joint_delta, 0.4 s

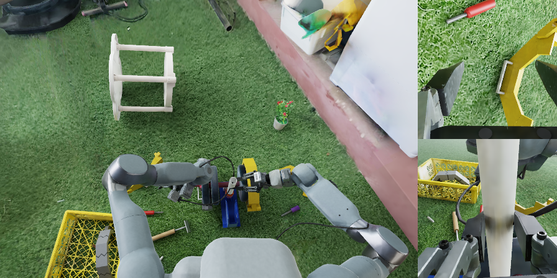R joints -31 42 -28 85 38 16 -59, 389 -19 336, -7 96 -29, 99 10 10, 28. L joints -16 -67 100 -82 24 -34 80, 392 294 173, -8 61 -79, 30 77 57, 71. Camera 63 58 1472, 43 2 -90, 3 -100 -1

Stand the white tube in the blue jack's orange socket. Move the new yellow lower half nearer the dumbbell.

R500500500500500500500472 L441513482570280505475499
